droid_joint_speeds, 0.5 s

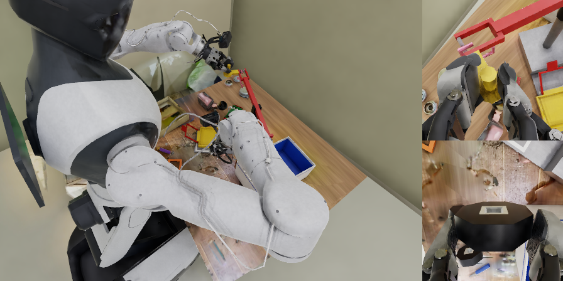R joints 25 -33 -34 -126 -9 -13 48, 305 -120 208, 4 39 -92, 99 -13 -1, 79. L joints 31 -40 -40 -98 29 -17 -38, 553 132 329, 58 -62 -53, -79 -60 -15, 16. Camera -6 -477 919, 35 47 -81, 80 -60 0

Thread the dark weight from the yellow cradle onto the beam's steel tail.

[0.14, 0.72, 0.11, -0.34, 0.09, 0.08, 0.41, 0.68, 0.06, -0.17, -0.07, 0.30, 0.03, -0.11, 0.12, 0.91]
